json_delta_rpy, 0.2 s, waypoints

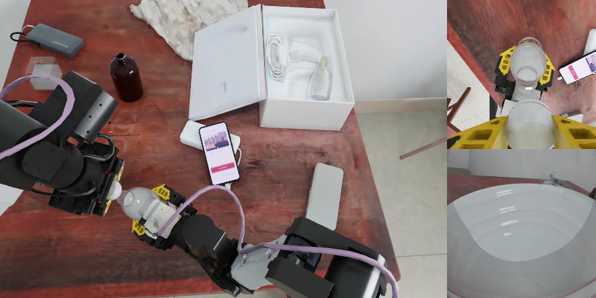R 291 122 103, 62 76 -18, 77 -55 32, 62. L 245 155 293, 22 -15 -96, 92 -30 26, 32. Camera -2 -5 830, 51 -4 -86, -2 -100 4

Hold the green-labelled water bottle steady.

{"right": {"position": {"x": -0.2, "y": 2.9, "z": 13.2}, "rotation": {"roll": 2.6, "pitch": -1.3, "yaw": 0.6}, "grip": 0.42}, "left": {"grip": 0.21}}
